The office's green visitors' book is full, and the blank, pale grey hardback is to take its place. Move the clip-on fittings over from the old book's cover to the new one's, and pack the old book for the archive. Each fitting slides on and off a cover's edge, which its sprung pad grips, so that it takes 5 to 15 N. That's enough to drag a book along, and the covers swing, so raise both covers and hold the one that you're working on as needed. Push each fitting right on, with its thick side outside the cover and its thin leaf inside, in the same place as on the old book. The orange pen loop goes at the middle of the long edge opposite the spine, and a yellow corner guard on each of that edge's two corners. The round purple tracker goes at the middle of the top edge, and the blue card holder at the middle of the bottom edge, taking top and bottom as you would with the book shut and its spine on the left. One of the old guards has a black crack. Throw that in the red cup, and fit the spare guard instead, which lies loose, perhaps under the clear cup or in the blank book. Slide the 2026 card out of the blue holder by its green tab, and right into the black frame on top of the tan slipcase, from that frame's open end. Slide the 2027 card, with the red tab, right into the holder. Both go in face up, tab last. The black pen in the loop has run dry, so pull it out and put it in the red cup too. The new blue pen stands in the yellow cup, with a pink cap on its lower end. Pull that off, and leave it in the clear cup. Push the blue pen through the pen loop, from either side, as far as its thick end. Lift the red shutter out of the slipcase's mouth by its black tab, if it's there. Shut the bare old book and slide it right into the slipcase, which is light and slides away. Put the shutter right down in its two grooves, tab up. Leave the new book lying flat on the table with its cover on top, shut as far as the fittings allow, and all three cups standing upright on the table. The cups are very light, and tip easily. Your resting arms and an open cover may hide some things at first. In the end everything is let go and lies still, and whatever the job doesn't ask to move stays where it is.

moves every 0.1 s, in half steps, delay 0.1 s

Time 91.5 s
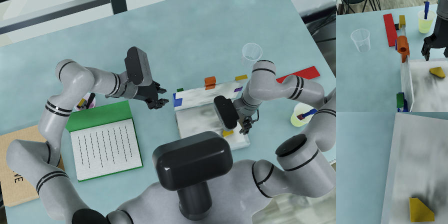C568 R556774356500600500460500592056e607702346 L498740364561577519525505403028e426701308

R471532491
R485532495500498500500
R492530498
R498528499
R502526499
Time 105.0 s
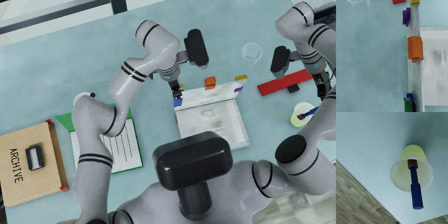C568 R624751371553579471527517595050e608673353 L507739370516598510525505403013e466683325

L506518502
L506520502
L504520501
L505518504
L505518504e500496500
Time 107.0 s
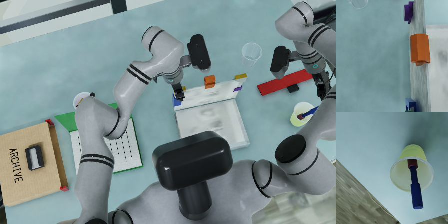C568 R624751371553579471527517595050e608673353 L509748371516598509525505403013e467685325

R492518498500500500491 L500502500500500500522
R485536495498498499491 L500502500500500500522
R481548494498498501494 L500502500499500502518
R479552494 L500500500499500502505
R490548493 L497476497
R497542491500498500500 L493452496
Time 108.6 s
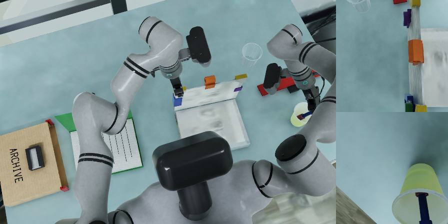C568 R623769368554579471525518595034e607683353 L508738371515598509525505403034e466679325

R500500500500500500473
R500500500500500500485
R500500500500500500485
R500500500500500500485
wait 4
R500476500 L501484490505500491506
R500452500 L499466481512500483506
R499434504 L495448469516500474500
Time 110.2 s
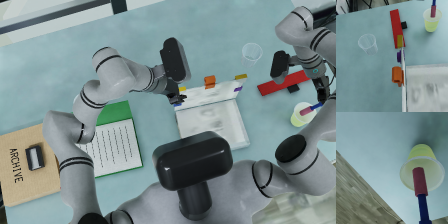C568 R622749367553580470525519595016e609671352 L509719361544585528528517405040e447691322

R415450504493496531490 L497488495504498493500
R382466504489494545490e478466510
R367474504489492551490e476470511 Le482490497
R366472507493492552490 Le478488496
R365472505494492553490
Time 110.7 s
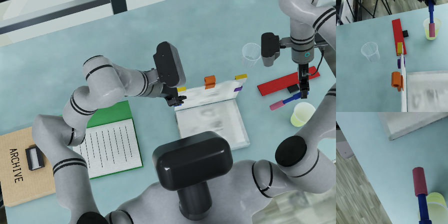C568 R597738368525590465510534594016e605664354 L509717359547583531529518406040e442691320

R365474503495492551490
R367474504497490551490
R365474503499490552490
R370474502501492551490e497504503
R372474501503492551490e502508501 Le487492496
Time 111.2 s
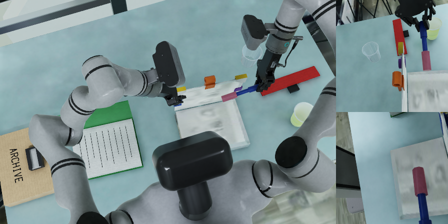C568 R562732369484591463485535592016e602665356 L509717360547583531529518406040e440690320

R393476501506494544490 Le486490498
R413482499504494535490
R437488500503496524490
R452492498503498518490
R478496497502498509490
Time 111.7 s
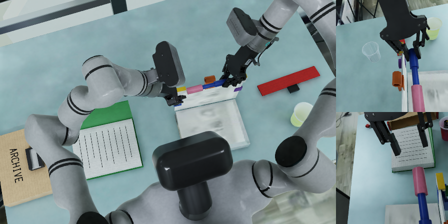C568 R538727370457583465471524593016e603668356 L509717360547583531529518406040e439689320

R494498498
hold
hold
hold
L507512504
L515522511501502502500
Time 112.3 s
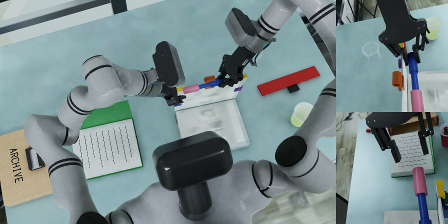C568 R537727369455582465470523593016e603669356 L509717360547583531530518406040e439689320

L521530513
L523530513501500502500
L519526512
L515520511501502502500
L509510505
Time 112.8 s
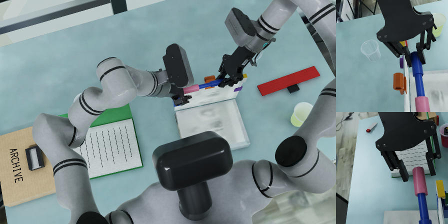C568 R537727369455582465470523593016e603669356 L513725363545583531528520406040e442692320

L504502501
hold
hold
L502500501502500501461
L502500501502500501461
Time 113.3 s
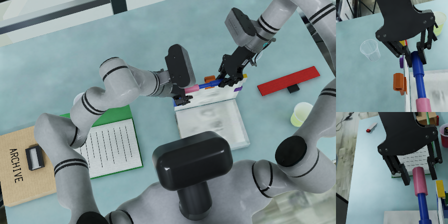C568 R537727369455582465470523593016e603669356 L514725363545584531528520406033e443693320

L502500499500500500474
L500498500500500500484
L500498500500500500484
L501500498500500500484
L501500498
L500498500
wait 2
R508502502
R517502505
R527502508
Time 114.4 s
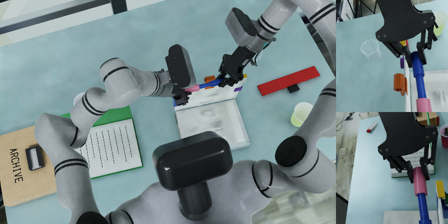C568 R537726370455582465469522592016e603669356 L514725363545583532528520406018e443693320

R534504510
R546506514
R554506516
R548506513
R539504510
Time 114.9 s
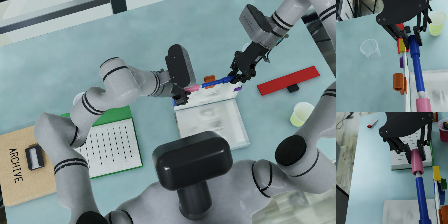C568 R546727373455582465469522592016e605669355 L514725363545584532528520406018e443693320

R524504505
R510502503
R504502501
R504502499
R504502499
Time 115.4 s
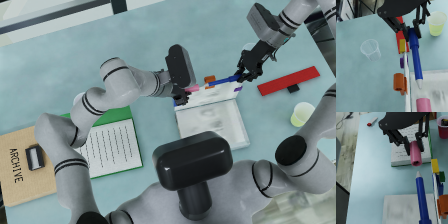C568 R550727374455582465470523593016e605669355 L514725363545583532528520406018e443693320

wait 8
R513506512501502498490
R527510527504504495490
R539520543506506494490
R548526550509506492490
R538538539506506494490
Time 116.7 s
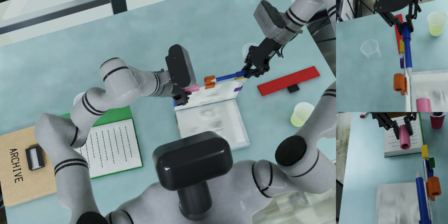C568 R557731380458585469473521594016e604669355 L514725363545583532528520406018e443693320

R523544528503504497490
R514540517
R507530511501504498490
R501516504
R500506500
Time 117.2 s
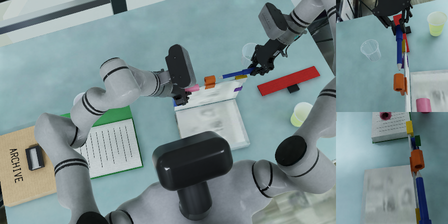C568 R563739386459587473476519595016e603672356 L514725363545583532528520406018e443693320

hold
hold
hold
R495500503498500501490
R491502503498498501490
R484500499
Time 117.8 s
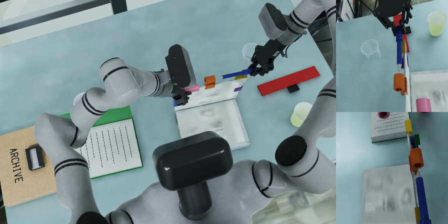C568 R563740386459587472477520595016e602672357 L514725363545583532528520406018e443693320

R480500496
R478500496
R480500496
R478500496
R476500495
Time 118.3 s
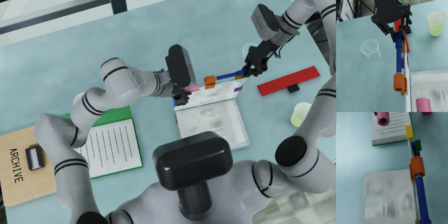C568 R558740385460587472476520595016e602673357 L514725363545583532528520406018e443693320

R475500494
R475500494
R485500495
R494500498
hold
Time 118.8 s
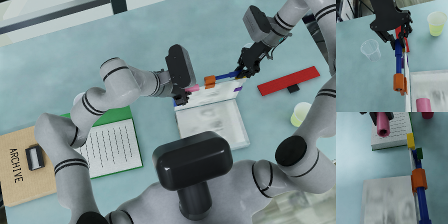C568 R553740384459587472476520595016e602673357 L514725363545583532528520406018e443693320

hold
R485502495
R467502492
R459502490498500501490
R459502490
R467502492
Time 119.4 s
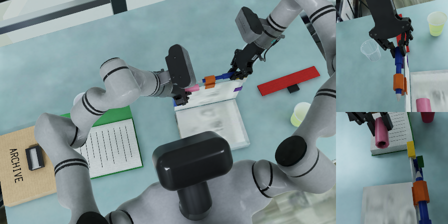C568 R546740382459586471477521595016e601674358 L514725363545583532528520406018e443693320

R475500494
R480500496
R484500497
R492500500
R496500499
